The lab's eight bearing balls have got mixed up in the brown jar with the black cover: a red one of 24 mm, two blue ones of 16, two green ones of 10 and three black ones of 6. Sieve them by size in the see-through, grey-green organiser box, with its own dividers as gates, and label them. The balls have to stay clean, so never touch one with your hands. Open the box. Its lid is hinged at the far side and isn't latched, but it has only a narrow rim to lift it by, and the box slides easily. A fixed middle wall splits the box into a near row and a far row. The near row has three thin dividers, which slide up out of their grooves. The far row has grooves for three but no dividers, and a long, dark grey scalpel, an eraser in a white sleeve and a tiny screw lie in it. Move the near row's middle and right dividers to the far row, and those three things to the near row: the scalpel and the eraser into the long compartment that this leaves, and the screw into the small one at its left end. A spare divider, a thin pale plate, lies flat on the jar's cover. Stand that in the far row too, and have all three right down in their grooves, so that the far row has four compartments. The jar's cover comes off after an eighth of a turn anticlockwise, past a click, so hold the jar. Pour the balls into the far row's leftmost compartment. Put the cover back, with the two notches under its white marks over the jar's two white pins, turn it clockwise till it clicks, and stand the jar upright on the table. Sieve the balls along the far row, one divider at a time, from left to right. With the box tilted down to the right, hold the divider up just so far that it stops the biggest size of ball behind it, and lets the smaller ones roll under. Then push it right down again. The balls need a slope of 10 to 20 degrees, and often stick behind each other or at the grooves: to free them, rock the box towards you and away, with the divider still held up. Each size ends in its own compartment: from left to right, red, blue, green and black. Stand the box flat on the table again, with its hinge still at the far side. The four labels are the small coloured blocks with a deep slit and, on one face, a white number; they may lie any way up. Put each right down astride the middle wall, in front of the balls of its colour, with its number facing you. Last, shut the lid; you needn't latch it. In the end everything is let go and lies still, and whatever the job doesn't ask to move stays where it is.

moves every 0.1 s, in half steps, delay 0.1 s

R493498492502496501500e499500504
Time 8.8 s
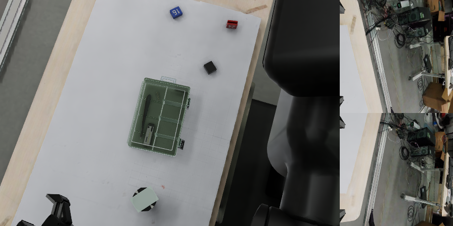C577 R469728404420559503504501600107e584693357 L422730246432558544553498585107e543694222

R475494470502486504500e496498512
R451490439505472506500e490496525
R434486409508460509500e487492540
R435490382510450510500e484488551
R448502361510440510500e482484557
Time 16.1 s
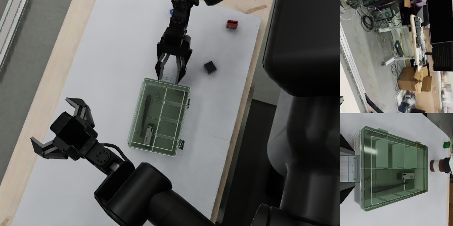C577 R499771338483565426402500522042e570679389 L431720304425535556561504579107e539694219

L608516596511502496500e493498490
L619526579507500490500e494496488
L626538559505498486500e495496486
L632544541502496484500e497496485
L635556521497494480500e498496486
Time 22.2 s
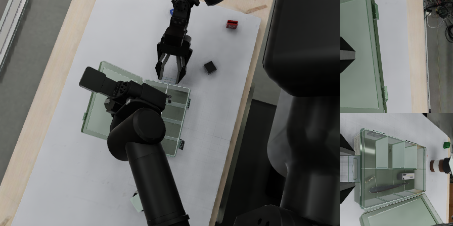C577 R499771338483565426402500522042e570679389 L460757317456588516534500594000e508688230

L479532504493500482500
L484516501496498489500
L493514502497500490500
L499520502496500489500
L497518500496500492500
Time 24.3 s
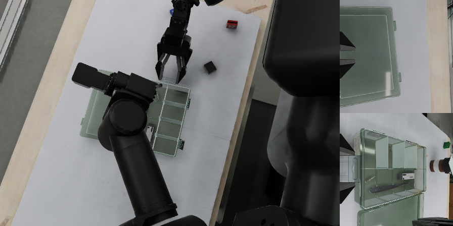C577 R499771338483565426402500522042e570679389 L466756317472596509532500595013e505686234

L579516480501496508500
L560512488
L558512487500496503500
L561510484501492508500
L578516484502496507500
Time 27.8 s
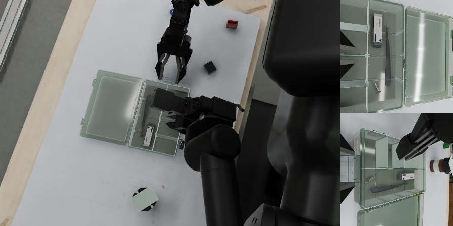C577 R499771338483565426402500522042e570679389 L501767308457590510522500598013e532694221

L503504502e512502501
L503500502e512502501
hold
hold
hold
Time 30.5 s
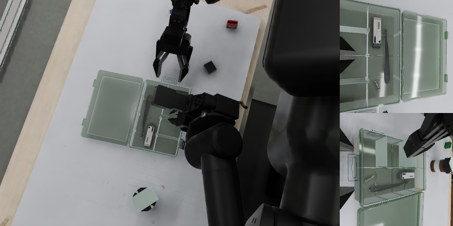C577 R499768340484568428402501522055e572677391 L502761309457590509522500598001e532693220

R490472490527496491500 L482438474502504501499
R492484484518496493500 L481456478e502494474
R490486487515496494500 L476476466500502500499e503490467
R492494494522498491500 L474488445498502496499
R487486485520498493500 L463488434498504499499
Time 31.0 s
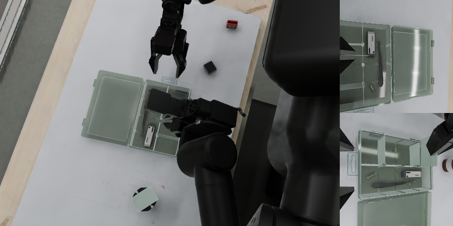C577 R497762340492582444402504521055e572673396 L498750301458590511524500597001e531691212

R493490487511498496500 L476490462
R491494488511498496500 L475490460500504500500
R493498492520498490500 L473488449500506497499
R486492482522496491500 L458486433497504500499
R490494487511498496500 L474490462
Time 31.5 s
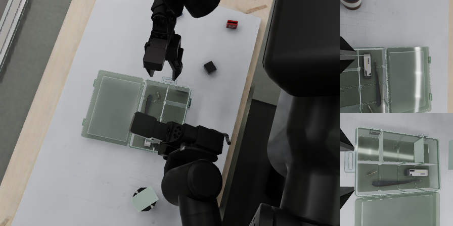C577 R495761338498591458402507520055e566674394 L492748288461591512528500596001e526684199

R491496488511498496500 L475490460500502500499
R492500494519498492500 L472486448500506497499
R486496482520496493500 L461486432
R491498488514498495500 L474490462e495474471
R493498490512498494500 L476490462500504500499
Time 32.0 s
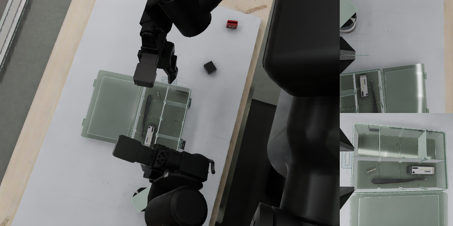C577 R493760335504596472403510520055e557676390 L485745276462592512531500595001e522675188

R492500494519498492500 L475490448500506497500
R487500487519498492500 L464488435496504499500
R492500491514498495500 L478490460
R494500495511500496500 L482492468
R495502496512500494500 L483492469500504500499
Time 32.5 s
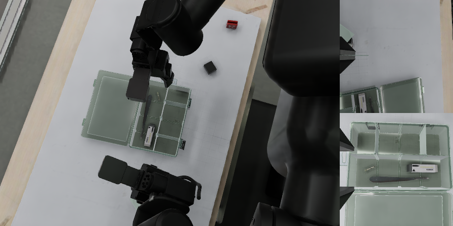C577 R491760333510598485403513521055e548677384 L480743265464592513534500594001e519665180

R494500495511498496500 L483494469
R495500496510498497500 L487494475
R496500499507500498500 L490496480501502498499
R497500498505500496500 L491496483
R497502500507500498500 L491496483
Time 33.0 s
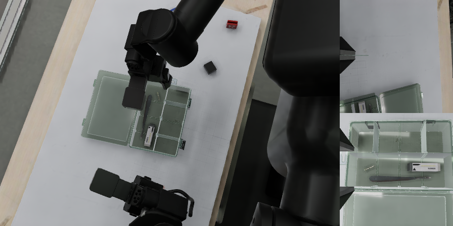C577 R490760332513599493403514521055e542677381 L476741259465592514536499593001e518659176

R496502499 L494498485
R498500499504500498500 L493498487498502499499
R497500500505500496500 L493498487
L492498491
L495498496
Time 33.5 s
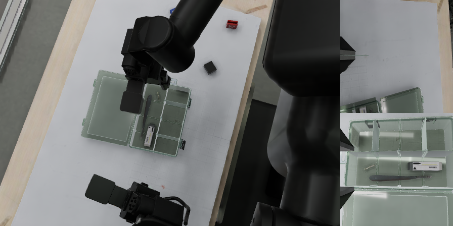C577 R489760332515599497403515521055e539676378 L475741255466593514537499593001e517656174

hold
hold
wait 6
R503508500500500500460
R506516499500500500460
R508520496499500502469
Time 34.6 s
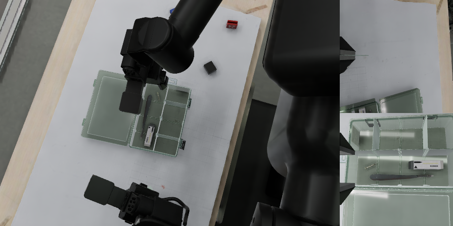C577 R489761332515599498404515521034e539677378 L475741255465593514537500593001e517655174

R508520496499502502488
R508526496
R506528495
R505524496
R504514498
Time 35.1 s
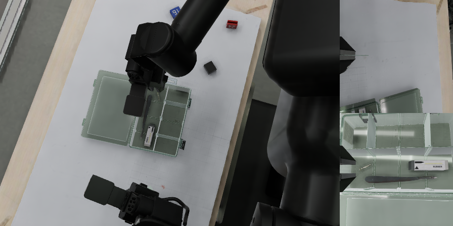C577 R491767332514599497404514522014e541679376 L475741255465593514537500593001e517655174

R503512500
R502514497
R504516498
R504516498
R504516498
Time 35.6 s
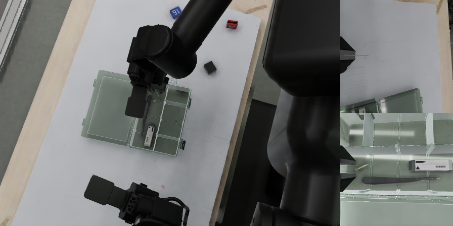C577 R491771332514599497404514522014e542680375 L475741255465593514537500593001e517655174

R502512497
R501506498
hold
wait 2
R500506497
R502510497500500503500
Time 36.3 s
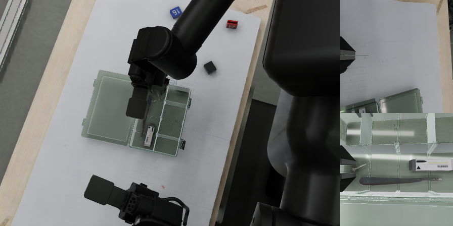C577 R491773331514599497404514522014e542681374 L475741255465593514537500593001e517655174

R502512497
R502512497500498503500
R500506497
hold
hold
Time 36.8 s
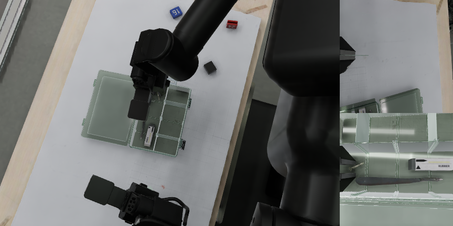C577 R491775331512599498403512522013e543681373 L475741255465593514537500593001e517655174

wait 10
R503502500500500500495
R503502500500500500495
R504502498500500500493
R504502498500500500495
R506500499500500500495
R506500499498500499495
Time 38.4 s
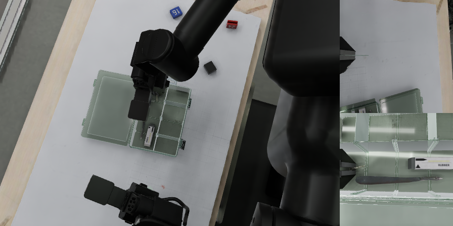C577 R491775331511599498403511522005e543681373 L475741255465593514537500593001e517655174

R503502502498500499495
R502502504501500498504
hold
R502500504
R502500504
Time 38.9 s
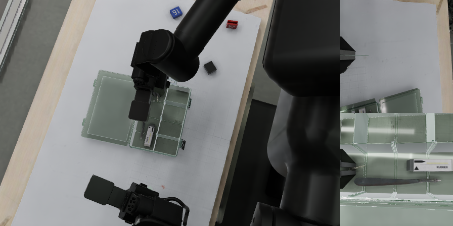C577 R491775331512599498403512521005e543681373 L475741255465593514537500593001e517655174

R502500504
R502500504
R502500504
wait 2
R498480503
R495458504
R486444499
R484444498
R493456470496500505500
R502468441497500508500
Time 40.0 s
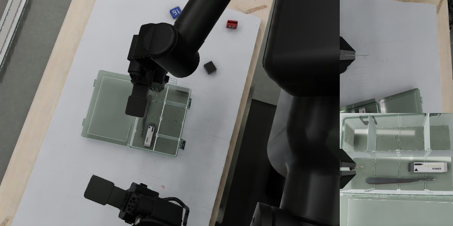C577 R491765331512599498403512522005e541679376 L475741255465593514537500593001e517655174

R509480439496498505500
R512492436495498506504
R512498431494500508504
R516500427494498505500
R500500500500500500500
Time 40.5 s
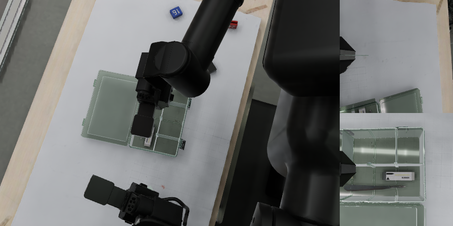C577 R493761316506600495403507522000e541681371 L475741255465593514537500593001e517655174

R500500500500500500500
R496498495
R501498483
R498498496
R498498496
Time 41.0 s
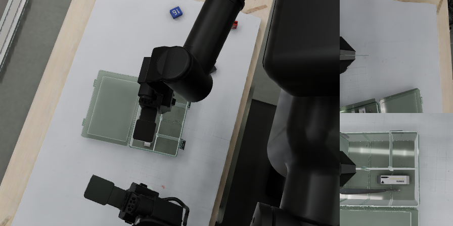C577 R494762315507600495403507522000e541682370 L475741255465593514537500593001e517655174

R498498496
R493500520502500504517
R488500539502500507517
R487502546502500507513
R490500525
R494498518502502504500
R491498518
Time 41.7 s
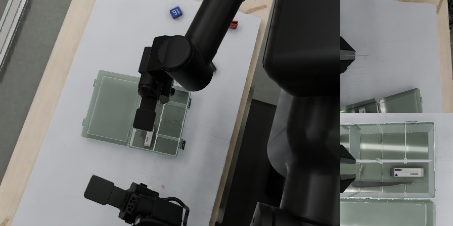C577 R492762322503600497402503522016e543681374 L475741255465593514537500593001e517655174

R493500522
R493500520500500503500
R493500515e513504503
R494500511502500504500e514506501
R497502513
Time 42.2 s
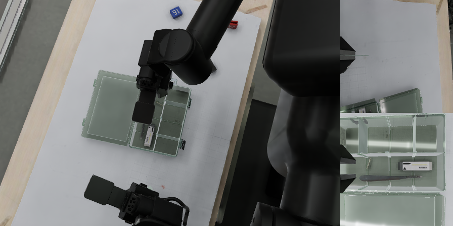C577 R490762327500600499402500522016e545681376 L475741255465593514537500593001e517655174

R496500515
R496500512
R496498505
hold
hold
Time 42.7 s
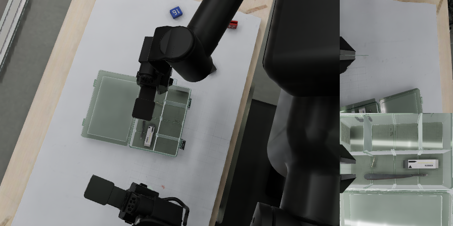C577 R490762329500600500403500523016e546681377 L475741255465593514537500593001e517655174

hold
R498500496502484501500
R499500494502468501500
R501500496500462500500
R498500499502462501500
R500500497502462501500
R501500496500462500500
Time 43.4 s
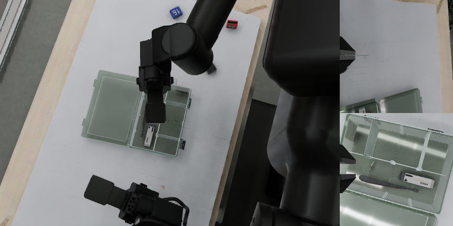C577 R490763327499600499400499493016e544677381 L475741255465593514537500593001e517655174

R500500497502462501500
R498500499503464500500
R500500500503464500500
R497500500502464501500
R497502500502462501500
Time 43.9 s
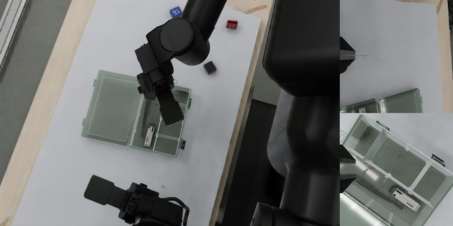C577 R491763325499600499409499460016e540673385 L475741255465593514537500593001e517655174

R496502499502462501500
R497500500502464501500
R497500500502464501500
R496502499502464501500
R494502498503462502500
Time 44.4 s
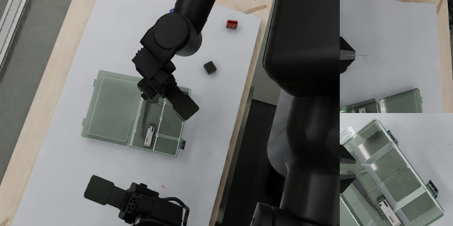C577 R491763324499600499428499431016e536668387 L475741255465593514537500593001e517655174

R496500495502462501500
R496500495502462501500
R495500496502462501500
R496500495502462501500
R496500499502480501500
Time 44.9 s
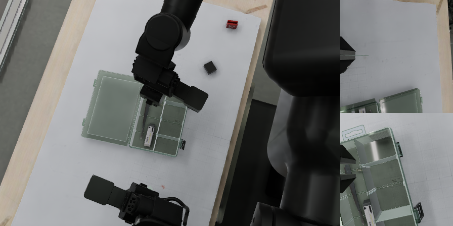C577 R492763323499600500457500410016e530664386 L475741255465593514537500593001e517655174

R496500499
hold
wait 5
R497504500
R497510500500498500500
R498524499
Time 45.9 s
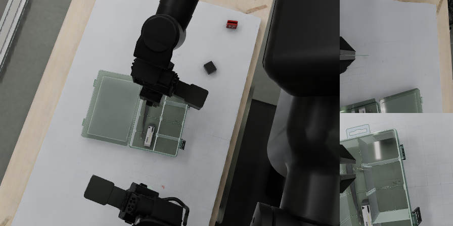C577 R491764322498600500461500408016e529663385 L475741255465593514537500593001e517655174

R500534500
R504534501
R504522501
R503518500
R504518498
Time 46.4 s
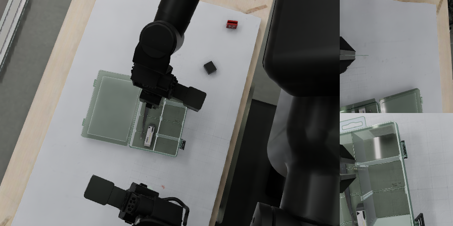C577 R490770323498600501462500408016e528665382 L475741255465593514537500593001e517655174

R506518499
R506516499
R503512500
R504514498
R503516500
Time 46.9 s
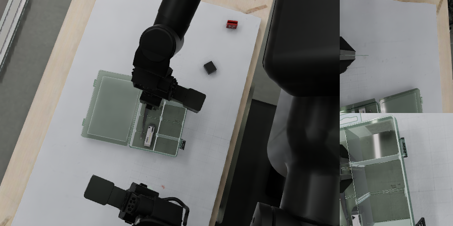C577 R490774323498600501462500408016e528666380 L475741255465593514537500593001e517655174

R506510499
R503504500
R504504501
R504504501
R504504501
R504504501
R504504501
R504504501
R504504501
R504504501
R504504501
R504504501
R504504501
R504504501500500500495
R504504501500500500495
R504504501501500498495
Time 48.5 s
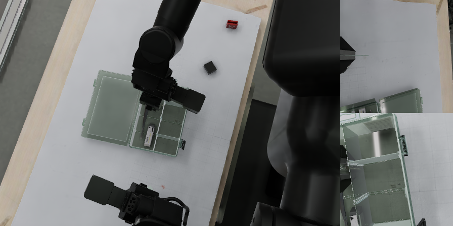C577 R490775322498600500462499407014e528667379 L475741255465593514537500593001e517655174

R506504502501500498495
R506504502501500498495
R506504505501500498495
R506506505501500498495
R506506505501500498495
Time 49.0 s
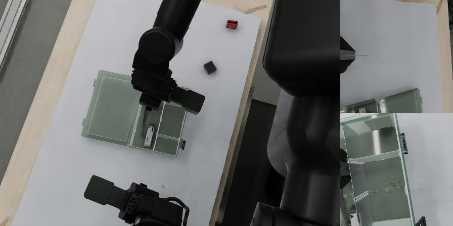C577 R490775322498600500462499407006e527667379 L475741255465593514537500593001e517655174

R506504505501500498495
R506504505501500498495
R506504505501500498508
R506504505
R506504505
R506504505
R506504505
R506504505
R506504505
R506504505
R506504505
R506504505
R506504505
R505504504
R505504504
R503496502
R502490501
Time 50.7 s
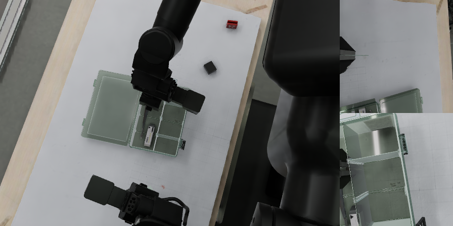C577 R490775322499600500462500407006e527667379 L475741255465593514537500593001e517655174

R500472500
R495454496
R489448494
R489448494
R497458465498498503500
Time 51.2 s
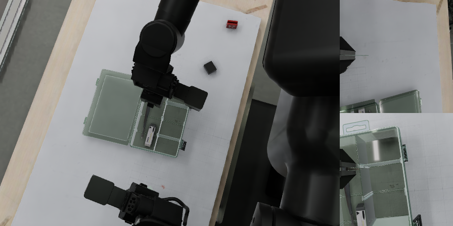C577 R491767323500600502462501407006e528665382 L475741255465593514537500593001e517655174

R504468440498494503500
R504480445496494502500
R504490445497494500500
R506496434499492502500
R508496433499492502500
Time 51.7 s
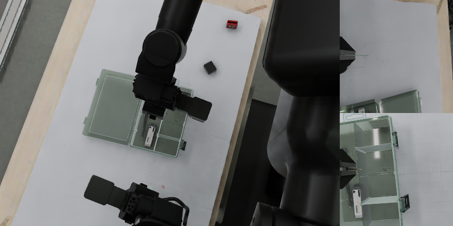C577 R493762311499600501466501406006e526665379 L475741255465593514537500593001e517655174

R509498439500492500500
R507498435499492502500
R509498436499492502500
R508506450499494502500
R503510460e506520469
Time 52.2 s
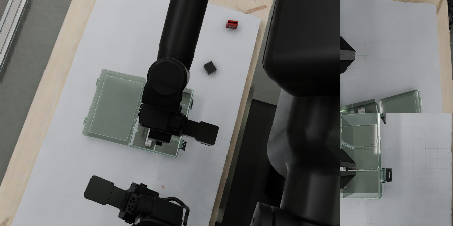C577 R496763297499600501473501404006e523669368 L475741255465593514537500593001e517655174

R503510467498496499500e509520472
R504506472
R497508485
R496510492
R498510493
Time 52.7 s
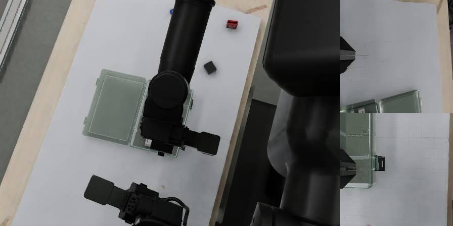C577 R497766292500600501475501403006e524672363 L475741255465593514537500593001e517655174

R498510493
R498512493
R496512495e512514491
R498506493e514514495
R498498493
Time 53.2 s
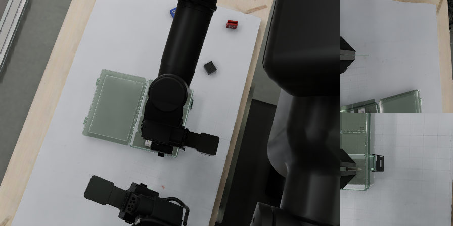C577 R497770292500600501476501403006e525674361 L475741255465593514537500593001e517655174

R495496496
R495496496
R495496496
R495496496
R495496496
R497496498
R497498498
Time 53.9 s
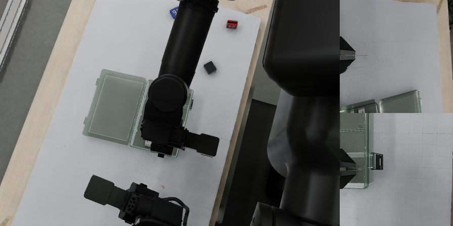C577 R497770291500600501475501403006e526674361 L475741255465593514537500593001e517655174

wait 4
R498498499499500502514
R498498499499500502506
hold
hold
hold
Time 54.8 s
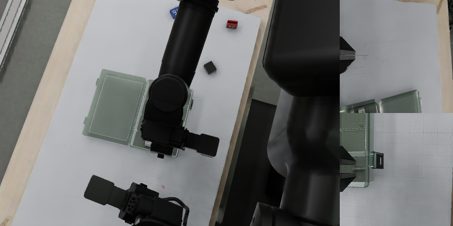C577 R497769291499600500476500403013e526674361 L475741255465593514537500593001e517655174

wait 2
R500480500
R501458498
R495458506500514500500
R491470515500528500500
R494488521500534500500
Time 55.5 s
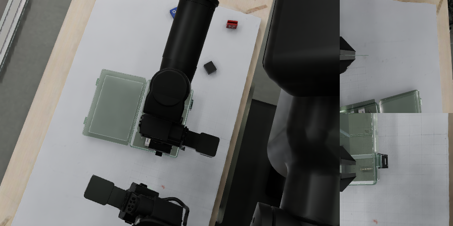C577 R495763292498600500468500405012e526674365 L475741255465593514537500593001e517655174

R497498520498536499500
R497502520498538499500
R496502522498538499500
R497502520500536497500
R496504522501536498500e532522502
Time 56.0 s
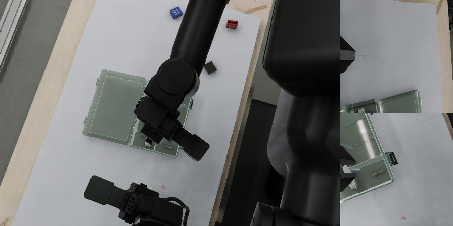C577 R493762298498600500438499422012e533677369 L475741255465593514537500593001e517655174

R495502519500538500500e533522500
R500504520497538498500
R497502520498538499500
R494502521500538497500
R497502518500536497500
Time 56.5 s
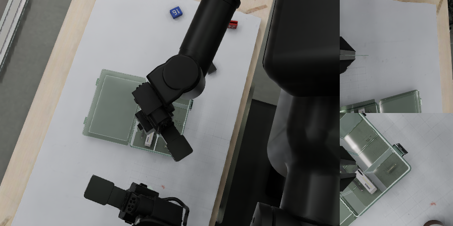C577 R490762304498600501415499448012e539681369 L475741255465593514537500593001e517655174

R495502519498538499500
R497504518498538499500
R495502516498536499500
R493502515498536499500
R494502518498538499500
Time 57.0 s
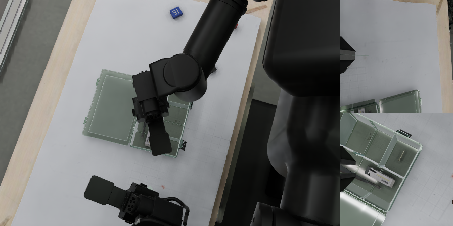C577 R487762310499600501402499480012e543684367 L475741255465593514537500593001e517655174

R495502516498534499500
R495504514500528500500
R495504509500524500500
R498502509498522499500
R497502510498522499500
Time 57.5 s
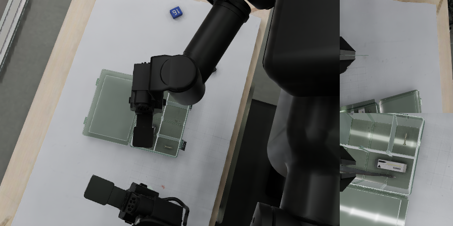C577 R485762315499600501400499508012e545686364 L475741255465593514537500593001e517655174

R495502509498522499500
R499502504500516500500
R502502501500506500500
R502502497
R502502497
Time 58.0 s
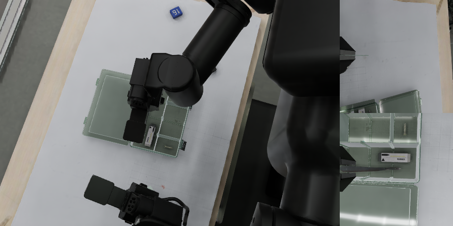C577 R485762317498600501402498521012e546687362 L475741255465593514537500593001e517655174

R502502497
R502502497
R502502497
R502502497
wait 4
R503504500500502500488
R506508499498502499488
R508510499498504499495
R509508502
